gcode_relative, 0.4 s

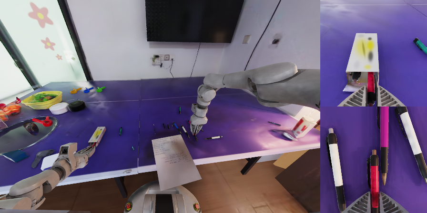R 447 -226 18, 4 0 -100, 12 -99 0, 9. L 309 442 23, 85 3 -52, 4 -100 0, 13. Base. Camera -112 27 610, 84 0 -55, 0 -100 1

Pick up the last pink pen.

T1 G91 G1 X-3.8 Y-0.1 Z4.7 A0.3 B0.8 C0.1 S0.0
T2 G91 G1 X10.8 Y1.1 Z1.5 A0.1 B-0.8 C-0.2 S0.0
